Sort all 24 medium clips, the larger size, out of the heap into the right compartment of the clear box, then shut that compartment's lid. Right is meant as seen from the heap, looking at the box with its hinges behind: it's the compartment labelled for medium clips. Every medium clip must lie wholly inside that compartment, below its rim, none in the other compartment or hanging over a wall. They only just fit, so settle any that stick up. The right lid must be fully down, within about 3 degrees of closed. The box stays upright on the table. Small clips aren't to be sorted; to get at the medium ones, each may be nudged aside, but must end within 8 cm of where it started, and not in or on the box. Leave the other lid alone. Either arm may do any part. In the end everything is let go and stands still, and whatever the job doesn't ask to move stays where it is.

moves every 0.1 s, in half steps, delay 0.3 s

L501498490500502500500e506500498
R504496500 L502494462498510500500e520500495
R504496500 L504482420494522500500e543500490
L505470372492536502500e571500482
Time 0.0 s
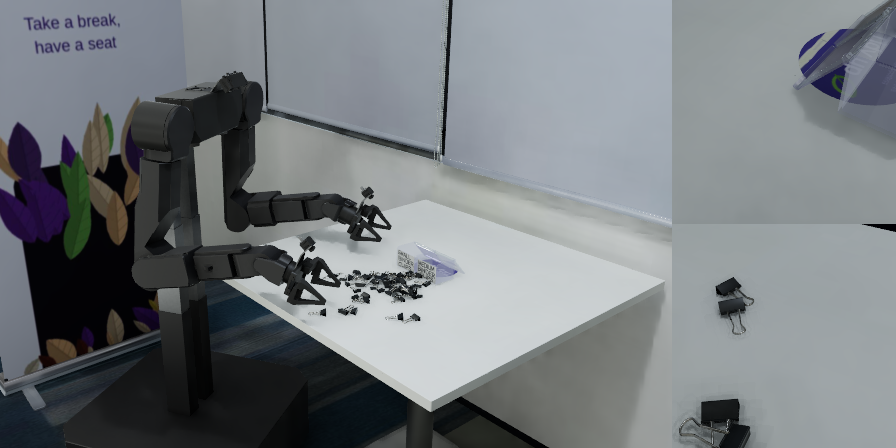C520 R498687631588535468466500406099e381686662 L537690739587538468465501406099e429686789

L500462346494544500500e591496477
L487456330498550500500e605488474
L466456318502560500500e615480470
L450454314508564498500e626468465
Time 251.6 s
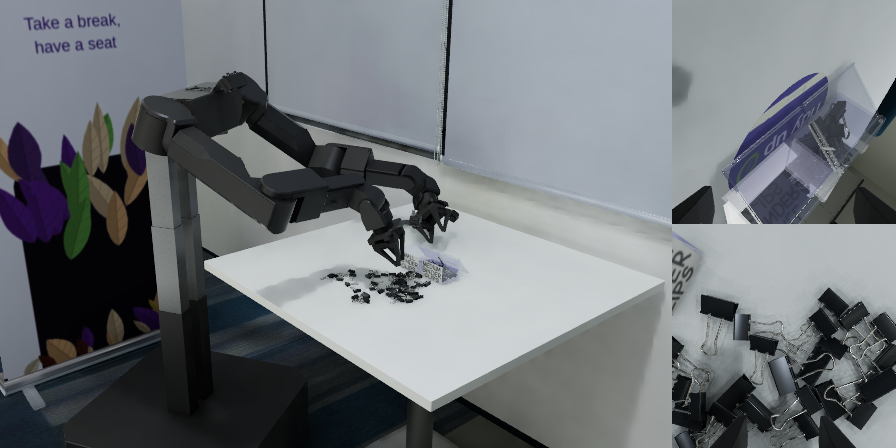C520 R540684668542591496466512407030e466621627 L574690732513556418550425456060e499646801

R448506461493470518500
R450508463495468516500
R469506476496482508500
R471506478496486508500
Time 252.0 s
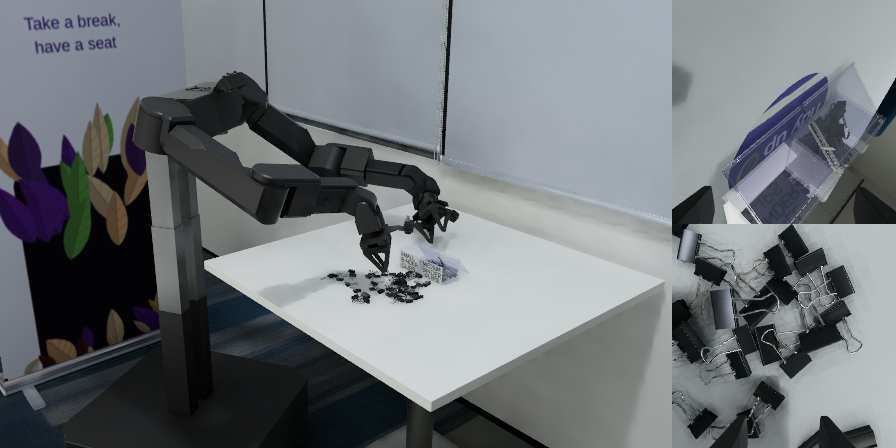C520 R529685661527596500490503400030e462612618 L574690732513556418550425456060e499646801

R467506486499480512500
R469502480499482510500
R481502477498490506500
R485510487498492504500
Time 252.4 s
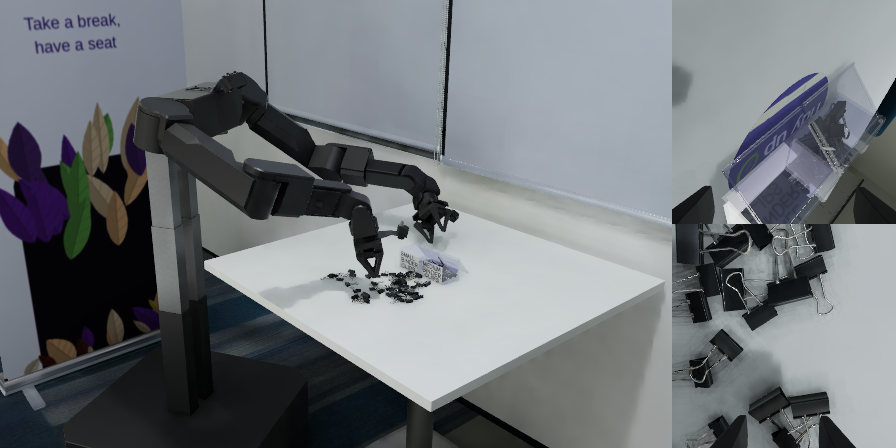C520 R523686657521598501504501400030e458608614 L574690732513556418550425456060e499646801

R488514497498492504500
R488516493500494506500
R487516491500494504500
R489518485498496504500
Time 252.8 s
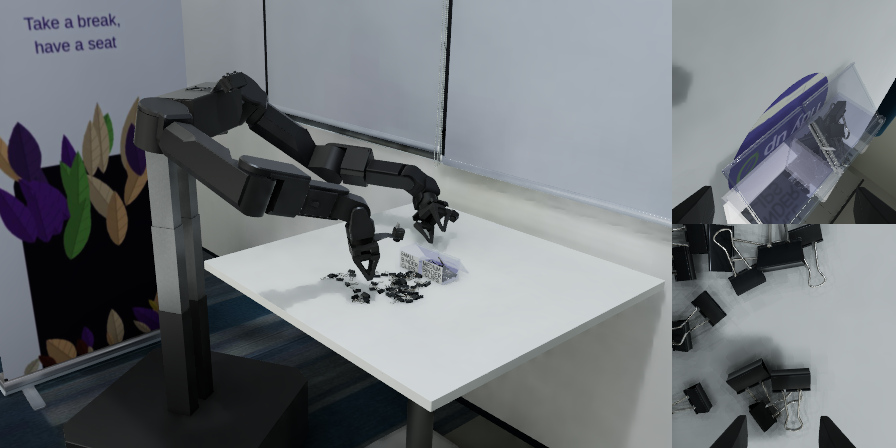C520 R520687654516599502513500401030e456606612 L574690732513556418550425456060e499646801

R487520485500496506500
R489518489
R491512488
R494508492
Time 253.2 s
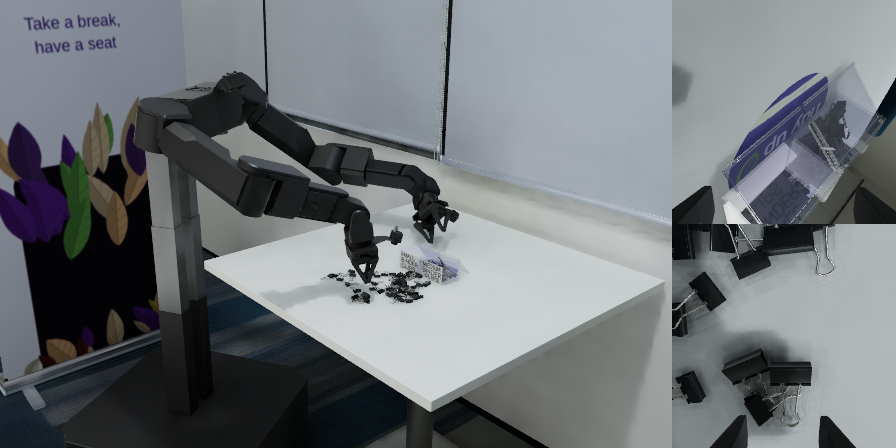C520 R519689653514599503519500402030e456606611 L574690732513556418550425456060e499646801

R494508496
R494508496
R494508496
R496506496
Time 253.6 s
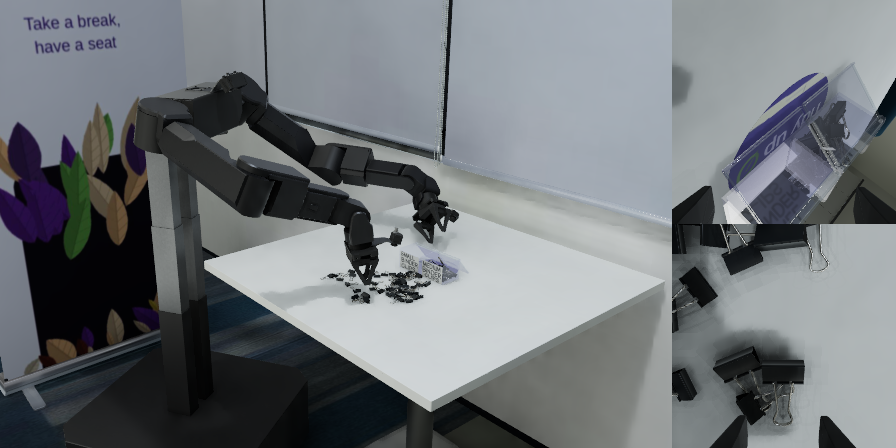C520 R518689652514599503519500402030e456606611 L574690732513556418550425456060e499646801

R498504498
hold
hold
hold
hold
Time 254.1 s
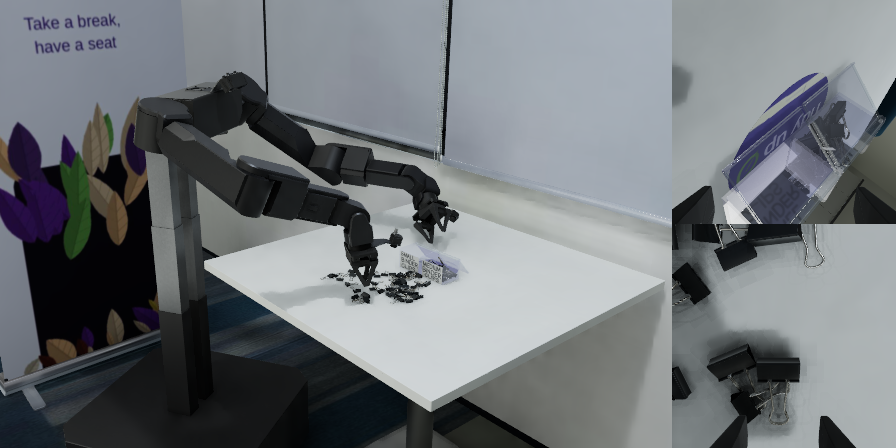C520 R518690651514599502518500402030e456606611 L574690732513556418550425456060e499646801

R498524504500498500476
R500546508498496500476
R498554508498498504490
R503544512500498502506
R509518512500498498506
R506504506498498498505
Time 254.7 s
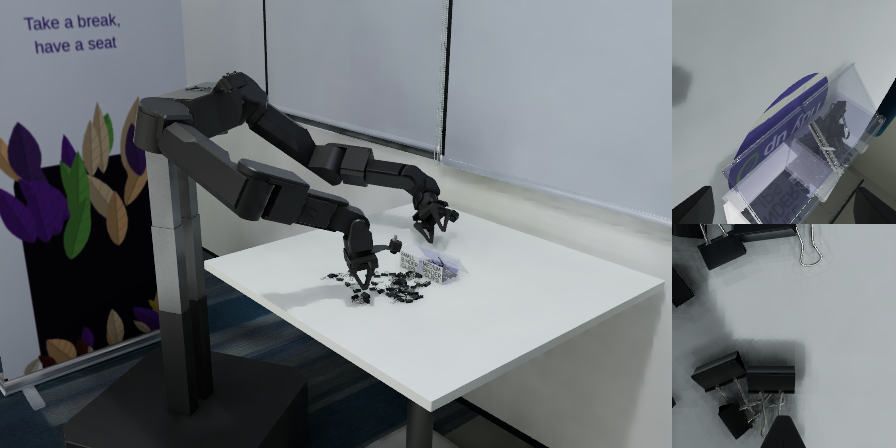C520 R518695650513599502518500402000e456608612 L574690732513556418550425456060e499646801

R506498508
R505498510
R505498510
R505498510
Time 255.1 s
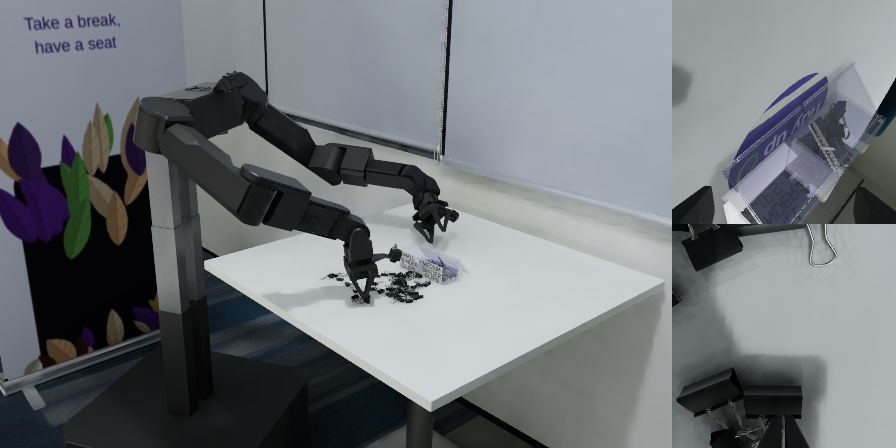C520 R518699651513599502518500402001e457611613 L574690732513556418550425456060e499646801

R502504508
R502510504
R500516502
R498520502
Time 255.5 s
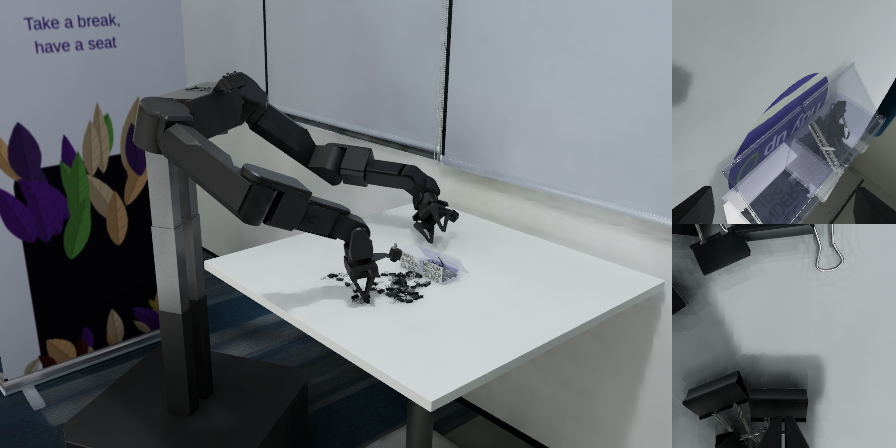C520 R518699652514599502519500402001e457611614 L574690732513556418550425456060e499646801

R498514494
R499510486
R499510478
R498510472
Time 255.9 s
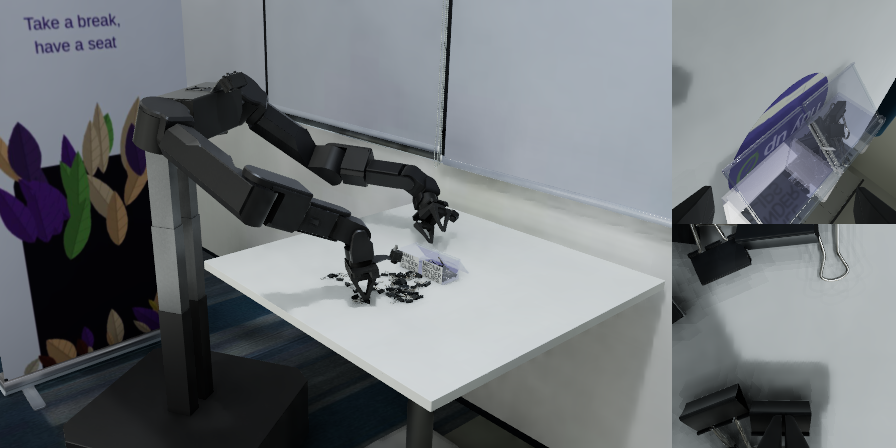C520 R519701652514599502520500402001e458612614 L574690732513556418550425456060e499646801

R498512468
R498512464
R496512466498506502500
R492512470498506502500
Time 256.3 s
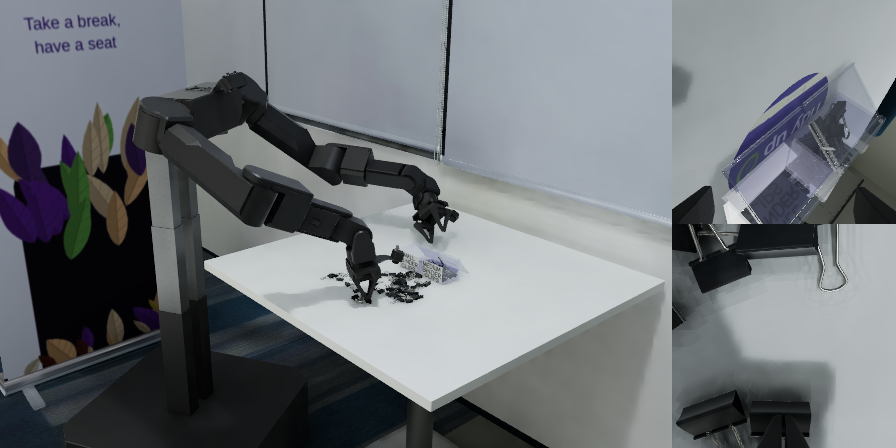C520 R520701652514599504522501402001e458612614 L574690732513556418550425456060e499646801

R489492475498506502500
R485472477498506504500
R477460481501502488540
R478452495506500472540
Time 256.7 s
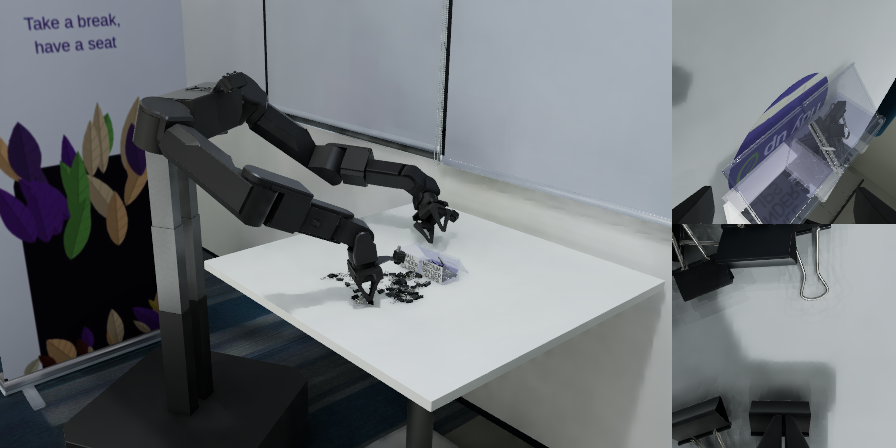C520 R520701649514599503521500402001e456611612 L574690732513556418550425456060e499646801

R468452500508498470525
R468456504508498470506
R477474511509496473500
R483496513507496480500
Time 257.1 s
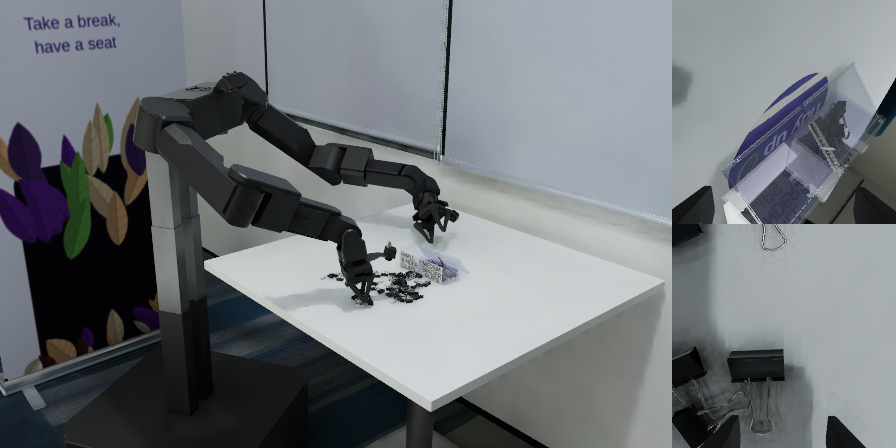C520 R516695645528596504518499402040e449610606 L574690732513556418550425456060e499646801

R486508509506500492500
R490502505
R500492500
R500492498
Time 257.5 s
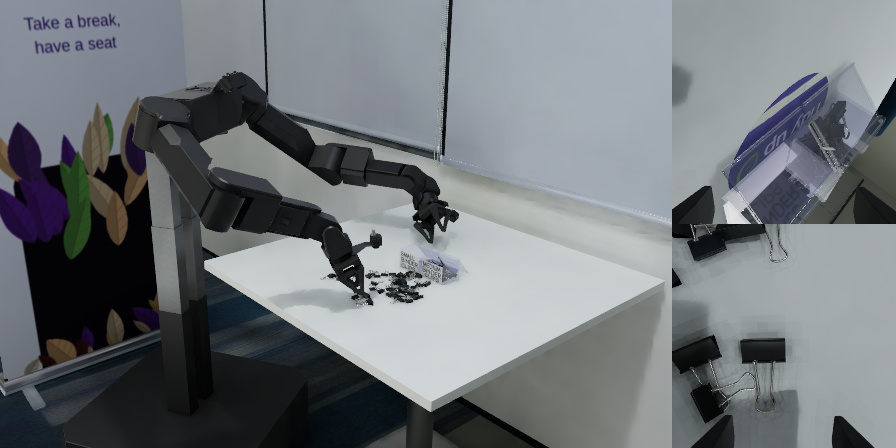C520 R513693646541591508520499402041e442610601 L574690732513556418550425456060e499646801

R500492498
R500494498
hold
hold
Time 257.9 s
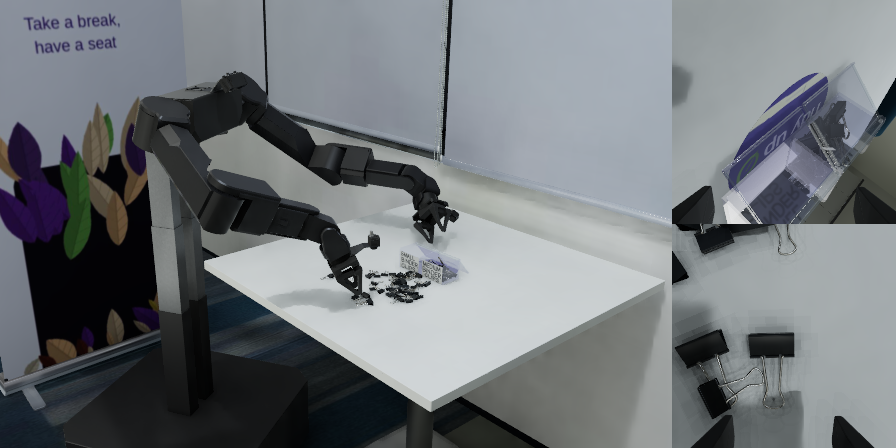C520 R513692646542590508519500402041e441611601 L574690732513556418550425456060e499646801

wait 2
R518512507498496504500
R533524516498492506500
R539524514496494504500
R527528511
R516532499
